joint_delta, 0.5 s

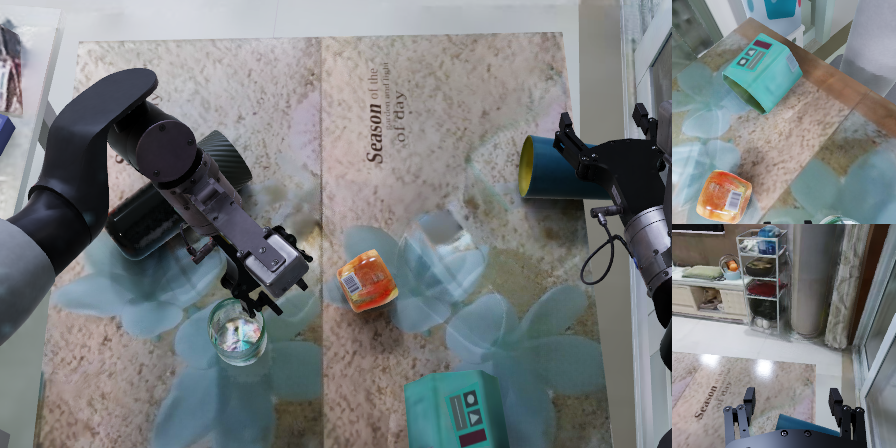R joints 10 9 3 -115 9 53 8, 567 -228 257, 94 14 -30, 15 -99 -2, 71. L joints -89 31 112 -64 -37 -25 -73, 434 101 118, -31 -44 -84, -70 70 -11, 32. Camera 121 43 1077, 38 0 -93, 0 -100 0

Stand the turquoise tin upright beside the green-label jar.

L514415513544503394540501
